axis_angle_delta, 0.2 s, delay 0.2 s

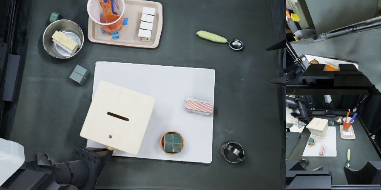R 39 -273 178, 0 76 -65, 100 0 0, 74. L -193 97 54, 1 -49 -87, 23 85 -47, 8. Camera -118 4 705, 13 2 -99, 7 -100 -1

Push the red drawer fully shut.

right position: 0.0 0.0 0.0
left position: 0.3 -0.1 0.2; rotation: -0.83 -0.31 0.46 1.0; gripper: 0.8
